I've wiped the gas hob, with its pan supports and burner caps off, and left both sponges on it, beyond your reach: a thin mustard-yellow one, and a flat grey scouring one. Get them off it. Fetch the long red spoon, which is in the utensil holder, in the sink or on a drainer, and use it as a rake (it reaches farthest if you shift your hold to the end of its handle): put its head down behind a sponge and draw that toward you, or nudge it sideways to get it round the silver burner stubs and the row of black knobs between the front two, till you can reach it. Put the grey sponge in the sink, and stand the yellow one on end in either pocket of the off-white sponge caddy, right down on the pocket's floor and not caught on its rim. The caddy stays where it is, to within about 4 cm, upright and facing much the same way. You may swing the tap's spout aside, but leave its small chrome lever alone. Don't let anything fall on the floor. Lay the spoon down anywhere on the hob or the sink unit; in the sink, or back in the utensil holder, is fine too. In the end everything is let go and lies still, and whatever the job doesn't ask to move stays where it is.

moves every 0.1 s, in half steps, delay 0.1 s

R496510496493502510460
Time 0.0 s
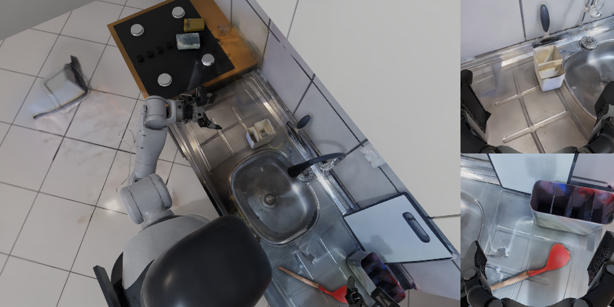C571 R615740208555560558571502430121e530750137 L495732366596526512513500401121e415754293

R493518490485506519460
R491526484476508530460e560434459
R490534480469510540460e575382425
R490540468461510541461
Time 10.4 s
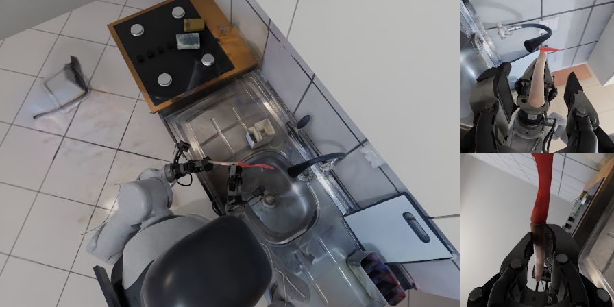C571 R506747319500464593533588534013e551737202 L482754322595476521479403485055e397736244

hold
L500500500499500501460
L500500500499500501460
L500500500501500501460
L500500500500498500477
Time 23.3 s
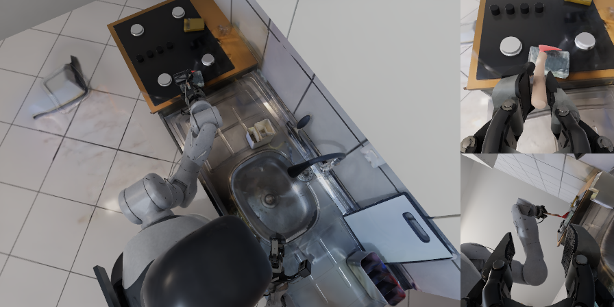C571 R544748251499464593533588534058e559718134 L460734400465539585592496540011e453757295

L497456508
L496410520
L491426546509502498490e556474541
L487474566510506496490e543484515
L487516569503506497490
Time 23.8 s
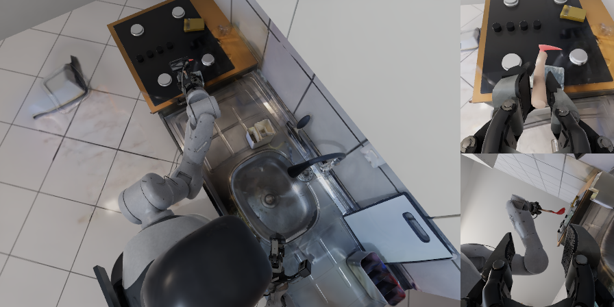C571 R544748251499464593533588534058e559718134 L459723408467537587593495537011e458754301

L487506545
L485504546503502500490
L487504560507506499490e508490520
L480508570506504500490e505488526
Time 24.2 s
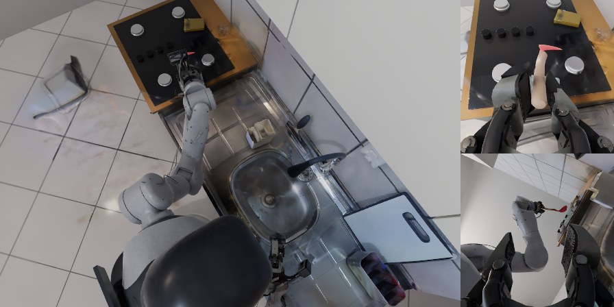C571 R544748251499464593533588534058e559718134 L457724418470535589594494534011e459753304

L488508546
L488504546504504499490
L489504562507506499490
L480510570506504500490
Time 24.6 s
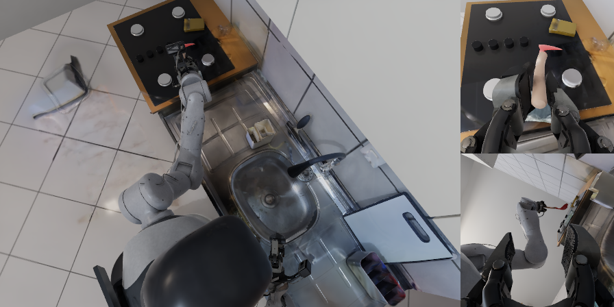C571 R544748251499464593533588534058e559718134 L454726429473533591595492531011e459751309

L488506546
L488504546504504499490
L489504562507506499490
L479508571506504500490
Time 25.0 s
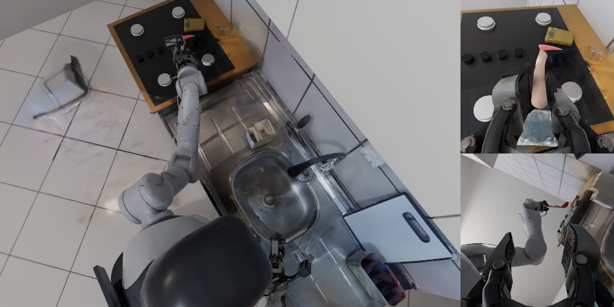C571 R544748251499464593533588534058e559718134 L452728442477529593596491527011e457748315

L487506548
L488504546504504499490
L490504560507506499490
L481508571506504500490
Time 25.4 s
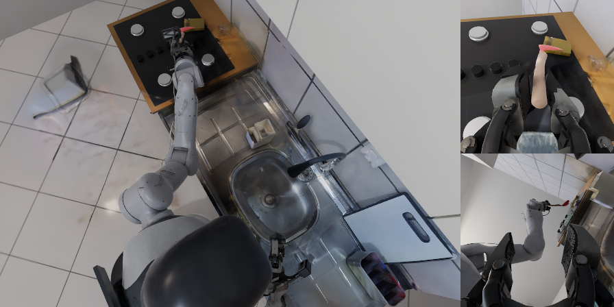C571 R544748251499464593533588534058e559718134 L450730452479527594597490524011e455744320

L489504548
L488504546503504497490
L489506562506506497490
L481508571507506499490
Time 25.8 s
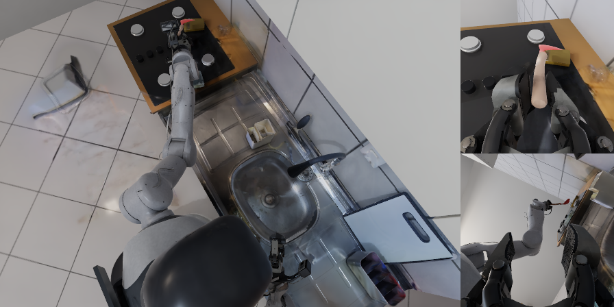C571 R544748251499464593533588534058e559718134 L447732466483523596597489520011e453737328

L491504546
L490514542
L491524555501504499490
L492522548
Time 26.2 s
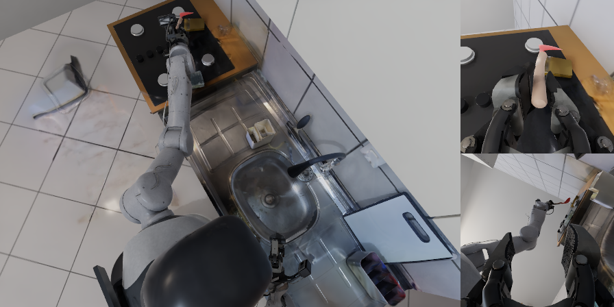C571 R544748251499464593533588534058e559718134 L445734475485521597598488518011e451730334

L496532525496502498490
L504546516492502500490
L505524482489500500490
L504488451490498501490
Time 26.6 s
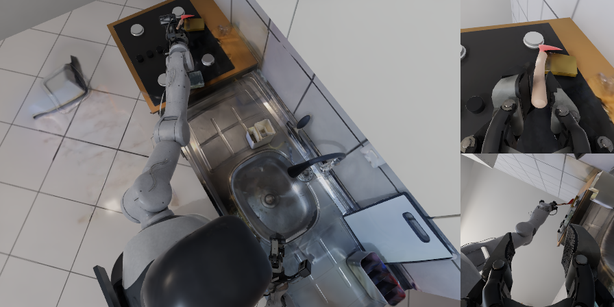C571 R544748251499464593533588534058e559718134 L444742478486528595598488517011e450725338

L507476437493498501490
L508478435492496500490
L515478440492490500490
L525480442494486500490e513530472
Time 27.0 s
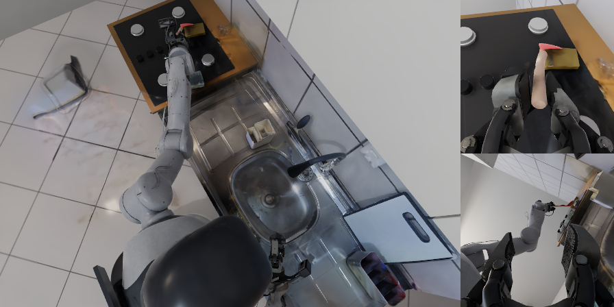C571 R544748251499464593533588534058e559718134 L444738465482535592597490523011e452735331

L542484445494482500490e522520477
L549486450496478501490
L539490472499488499490
L538490479499490499490
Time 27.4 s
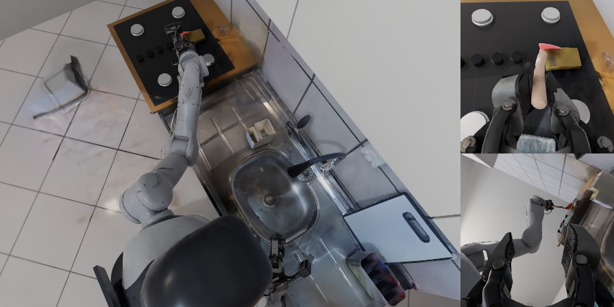C571 R544748251499464593533588534058e559718134 L452736456470538587593491536011e457737327

L531490474497482500490
L543492476497484500490
L529496487499492499490
L523494490499494499490
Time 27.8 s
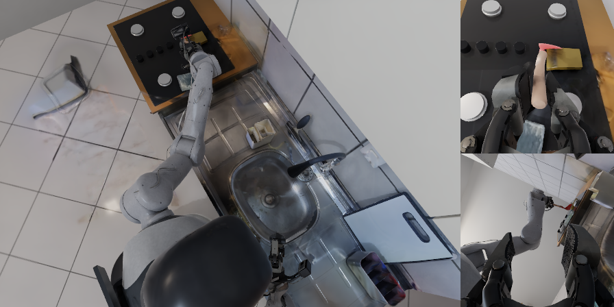C571 R544748251499464593533588534058e559718134 L456734452460540583588491547011e463735327

L518496487499490499490
L525496488500492500490
L520496490499494501490e539486492
L517496492497494500490e541484492
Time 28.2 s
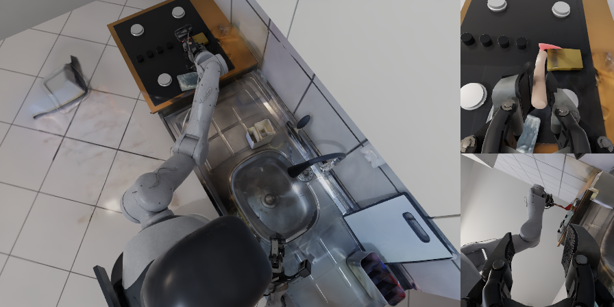C571 R544748251499464593533588534058e559718134 L459734449454540579585493553011e467733327

L517500492499494496490
L514498492500494497490
L514498492500494500490
L514498495e530486491
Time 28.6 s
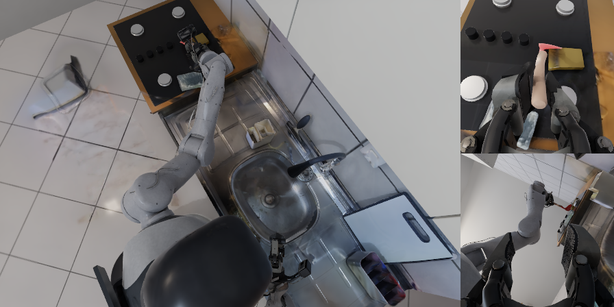C571 R544748251499464593533588534058e559718134 L461733448451541576582491557011e472731326

L510498499e526490493
L507502499
hold
hold
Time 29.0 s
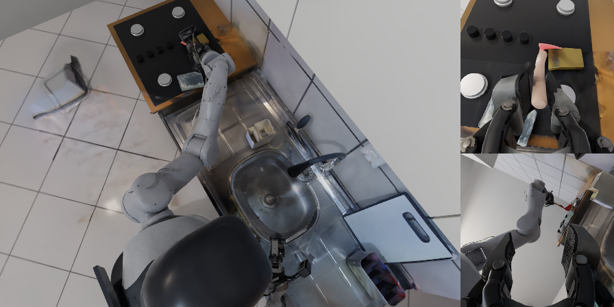C571 R544748251499464593533588534058e559718134 L462733447451541576582492557011e475729326

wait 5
L495458507500502500490
L491416514500504500490
L479428525504518499490
L475472529504530499490
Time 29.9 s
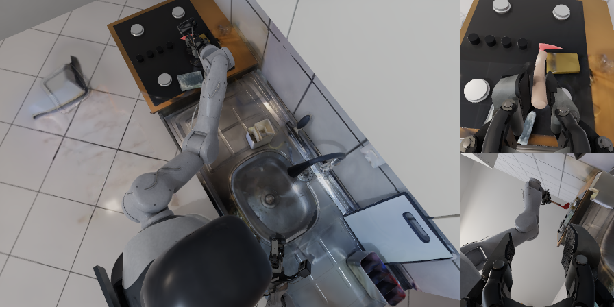C571 R544748251499464593533588534058e559718134 L462722450457541580586491550011e473728327

L468504524503532500490
L465502524503534500490
L465502524503534500490
L464500525503532500490
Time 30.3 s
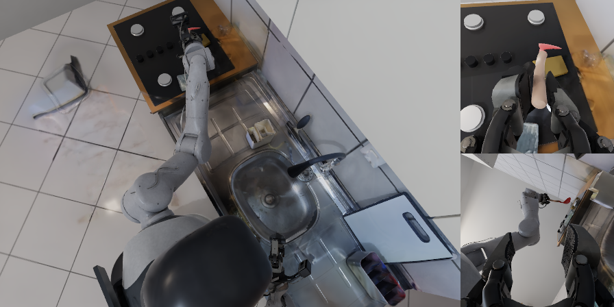C571 R544748251499464593533588534058e559718134 L458724456481541589596491525011e466732329

L466502525503532500490
L465500527503532500490
L466502525501534501490
L466504525501532501490
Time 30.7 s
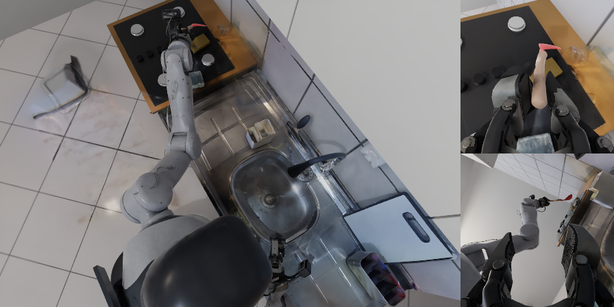C571 R544748251499464593533588534058e559718134 L454724461505539592600491498011e456732332

L466504525501532499490
L468504527501534499490
L466508528500534500490
L469514528499534501490
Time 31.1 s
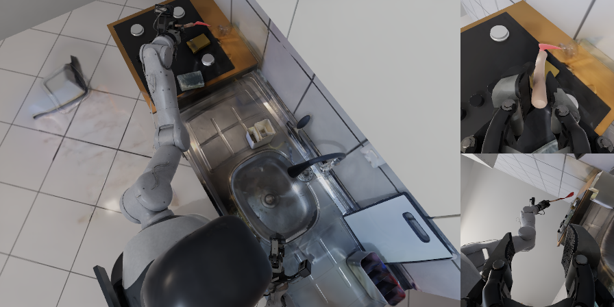C571 R544748251499464593533588534058e559718134 L449725466530538588595491472011e445727337

L479538525494520503490
L492558521490506504490
L483542494491502505490
L459508470496500504490
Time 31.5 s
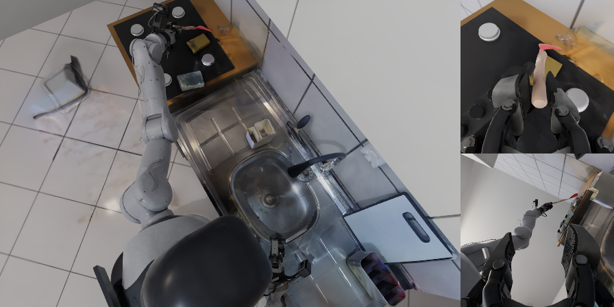C571 R544748251499464593533588534058e559718134 L446734469537543582593492463011e438722340

L445492464497496503490
L448496464
L448494461499498501490
L446494462497496503490
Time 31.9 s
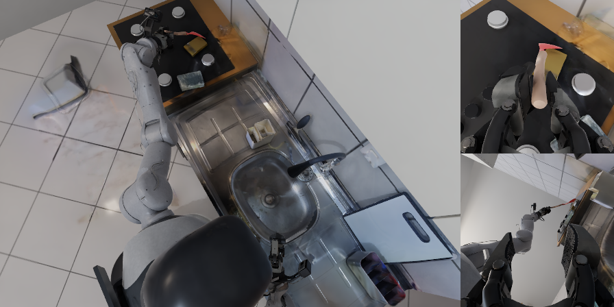C571 R544748251499464593533588534058e559718134 L436732461535545582593492464011e436726338

L448494461497496503490e474526480
L451494458497496503490e467526479
L467500476
L480500475499496501490
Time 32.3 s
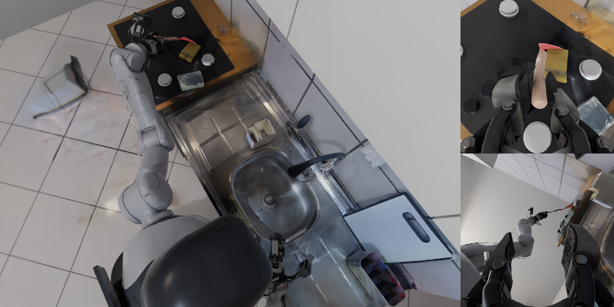C571 R544748251499464593533588534058e559718134 L427731454532547582594494467011e433731334

L483500467497494500490
L480498467497494500490
L488498481e479516484
L492498483500496500490e475518482
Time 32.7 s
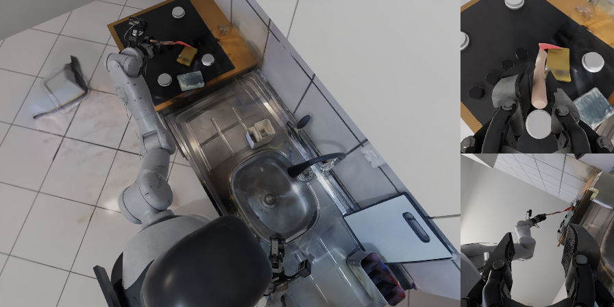C571 R544748251499464593533588534058e559718134 L425731449530548582595492470011e433734332

L492500480498496504490
L497498481500496503490
L496500484
L498500486499496501490e484512485
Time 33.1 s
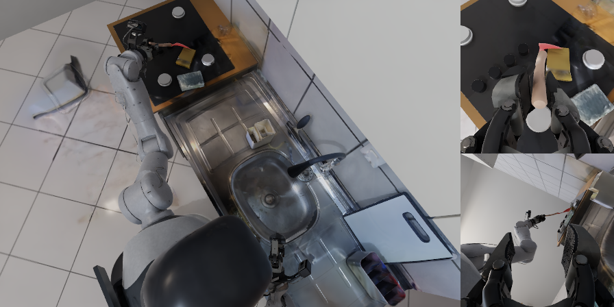C571 R544748251499464593533588534058e559718134 L423730445527548583596494472011e430737329

L498500486e475510485
L498500486499498501490
L496502487
L499502493
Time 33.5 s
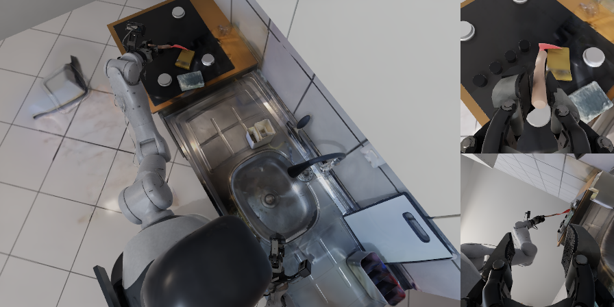C571 R544748251499464593533588534058e559718134 L423730443525549583597493475011e428739326

Le483502494
Le483502494
hold
hold
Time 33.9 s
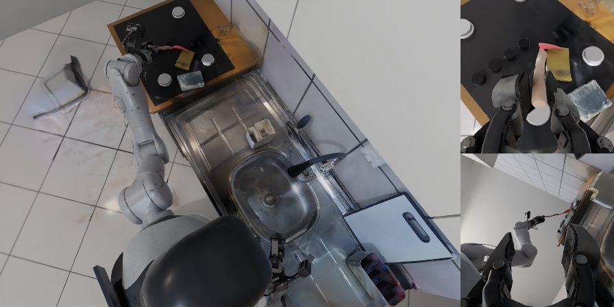C571 R544748251499464593533588534058e559718134 L423730442526549583596493475011e427740326

hold
L508456500
L515414502501502499490
L539428489506508497490
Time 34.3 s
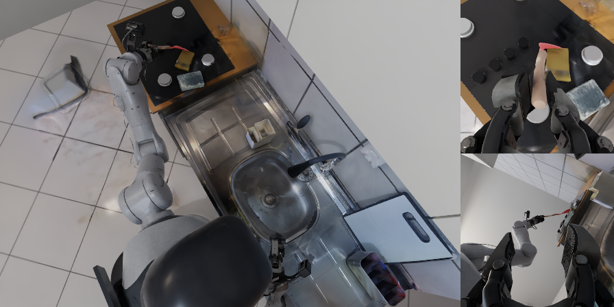C571 R544748251499464593533588534058e559718134 L424723442526550583596493474011e426739326

L557476470504510499490e487514482
L567508460501510499490e483530467
L539508475500508503490
L539506475500508500490
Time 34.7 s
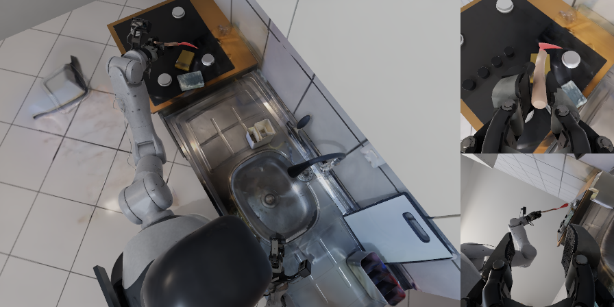C571 R544748251499464593533588534058e559718134 L435720436531548582595492468011e425740325

L552506465501510499490
L567510460503512497490e485524465
L542508475501506499490e470512473
L538510473501506501490
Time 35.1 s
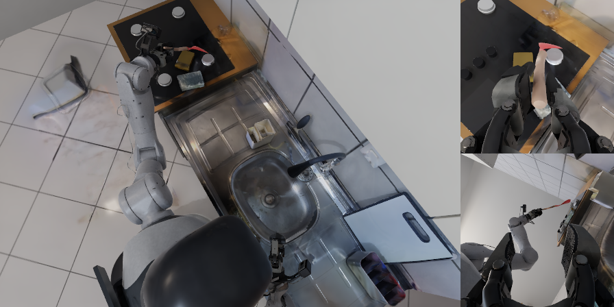C571 R544748251499464593533588534058e559718134 L444720431537546581593491463011e424743321

L552508465501510499490
L565508459501512499490e487516474
L542506475501508499490e474506480
L541508473501508501490
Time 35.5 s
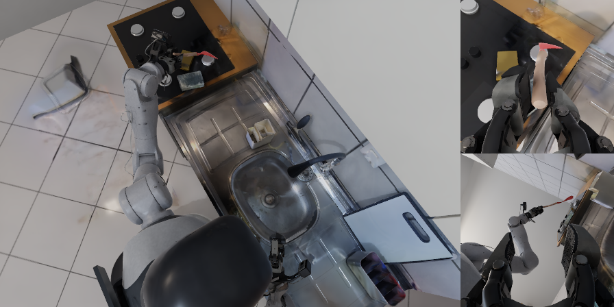C571 R544748251499464593533588534058e559718134 L454721424542544579590492457011e422746316

L552510465500508500490
L565508459501512499490
L541508473501508499490e479502484
L541506473501508499490e472500485
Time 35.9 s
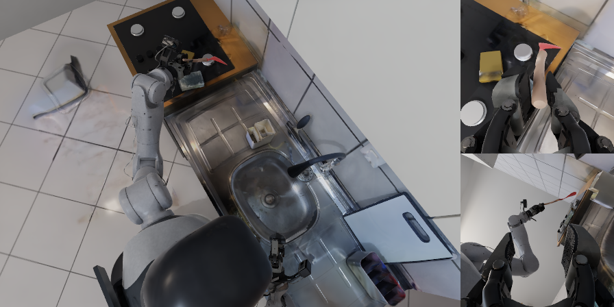C571 R544748251499464593533588534058e559718134 L464722418547543577587491452011e421748313

L551508467501510501490
L565506459501512499490
L541508473501506499490
L541508473501506499490e486502488
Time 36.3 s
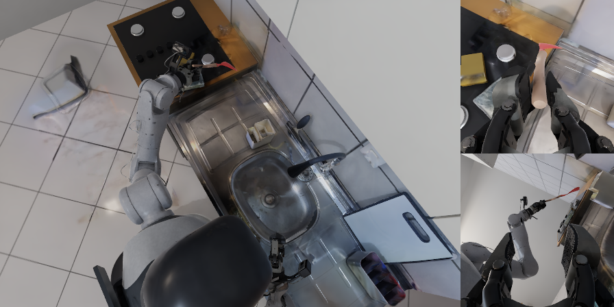C571 R544748251499464593533588534058e559718134 L474723412552542575584492446011e419748310

L554512467501510499490e486502488
L564514460501514501490
L539510475500508500490
L535526485497504503490
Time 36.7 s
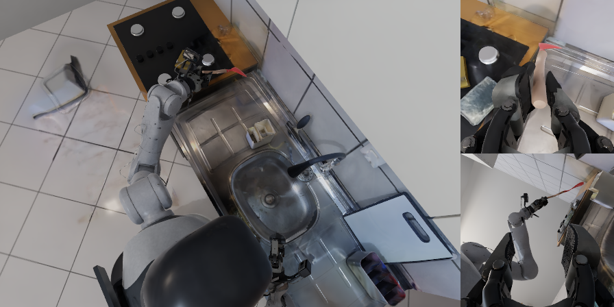C571 R544748251499464593533588534058e559718134 L484725406556541572580492441011e418749309

L542546489496504504490
L552556485494508505490
L538564497491504508490e499498501
L525568510491500508490
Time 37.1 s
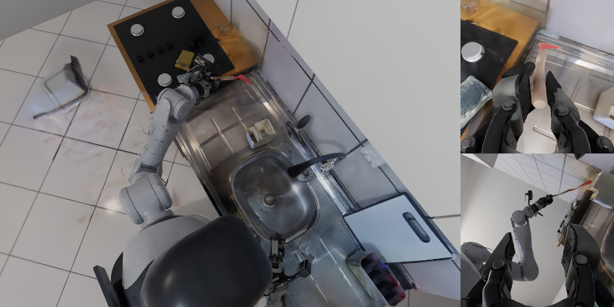C571 R544748251499464593533588534058e559718134 L492735404556546568579493439011e419750308

L518572514490500509490
L504574502493500507490
L492570494
L489560491
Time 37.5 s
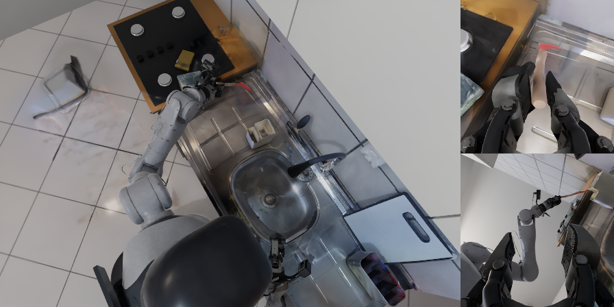C571 R544748251499464593533588534058e559718134 L493748406554551567579495439011e418750306

L477556483
L464562473
L464556476
L466554477
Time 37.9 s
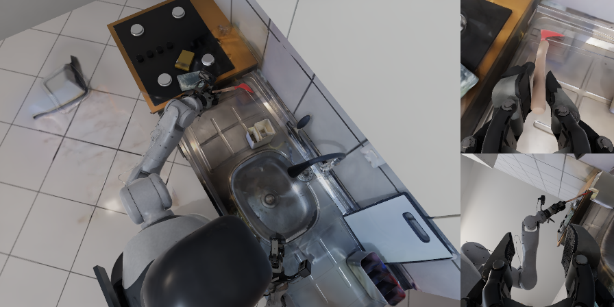C571 R544748251499464593533588534058e559718134 L488758402554551567579495439011e414752298

L464558476
L467554479
L468558480
L468566480
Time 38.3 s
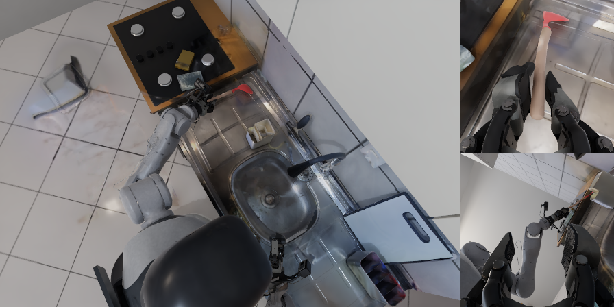C571 R544748251499464593533588534058e559718134 L483767398555550567579495439011e411753290

L471562483
L475564485
L478566485
L481556485
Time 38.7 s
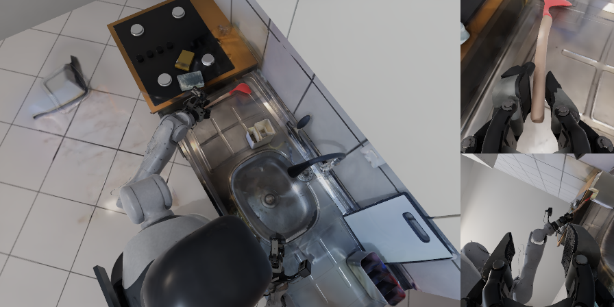C571 R544748251499464593533588534058e559718134 L479778396555550567579495439011e409753284

L485548489
L488544492
L489546491
L492532494
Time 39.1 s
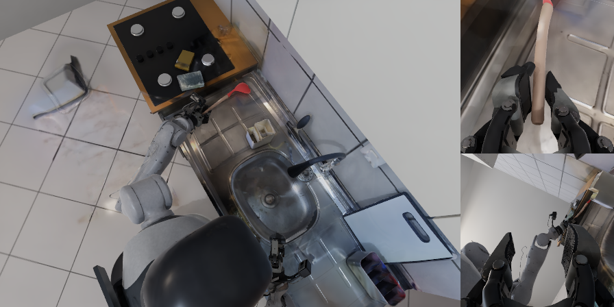C571 R544748251499464593533588534058e559718134 L477785394554551567579495439011e409753281

L492526494
L493526493
L493528493
L493524495
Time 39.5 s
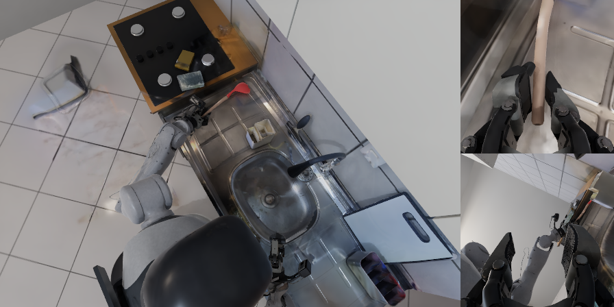C571 R544748251499464593533588534058e559718134 L476789394554551567579495439011e409753280

L493522495
L493522495
L495522494
L495520494
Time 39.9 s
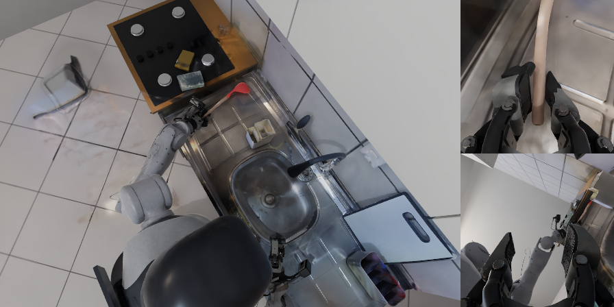C571 R544748251499464593533588534058e559718134 L476792394554551567579495439011e409754280

L495514494
L496510496
L496508496
L497508497
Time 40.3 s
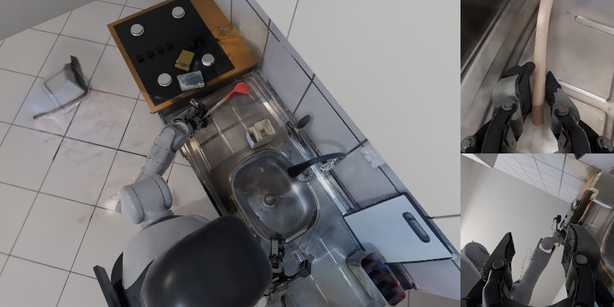C571 R544748251499464593533588534058e559718134 L476793393554551567579495439011e409754279

L497508497
L497506497
hold
hold
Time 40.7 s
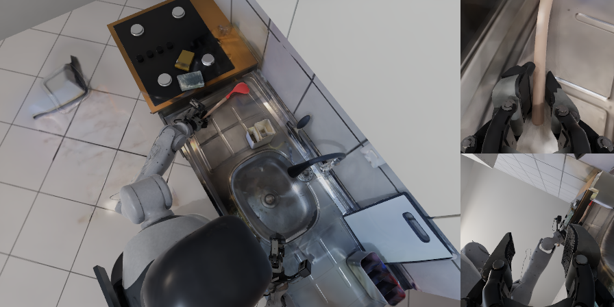C571 R544748251499464593533588534058e559718134 L475794393554552566579495440011e409754279

hold
hold
L500500500500500500540
L500500500500500500540
L500498500500500500532
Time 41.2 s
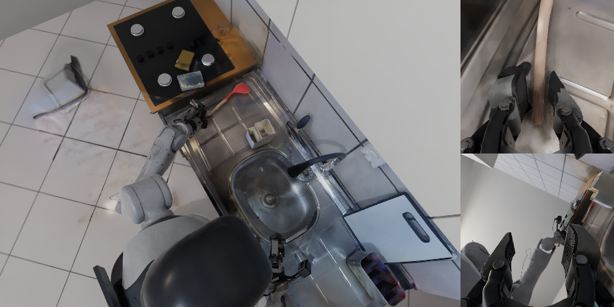C571 R544748251499464593533588534058e559718134 L475794393554552566580495440038e409754279

L501498501500500500512
hold
hold
hold
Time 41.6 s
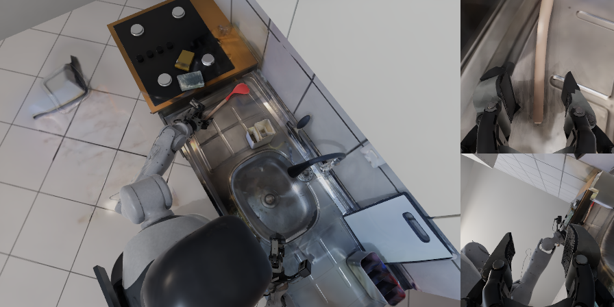C571 R544748251499464593533588534058e559718134 L475794393554552566580495440049e409753279

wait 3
L496470496
L491440490
L480408505501506504540
L472394517497510508540
L459398562496520517540
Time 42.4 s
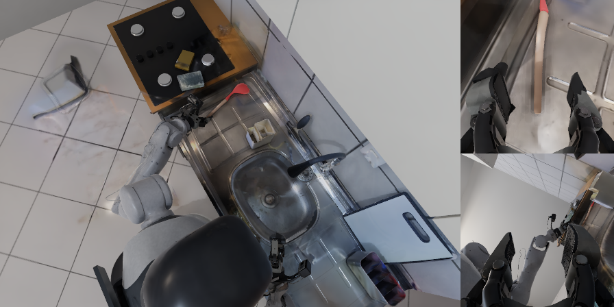C571 R544748251499464593533588534058e559718134 L472778393555555563577495437082e405749286

L453416594495530527535
L444422616493532531523
L448424618492534529510
L450432614490530528500
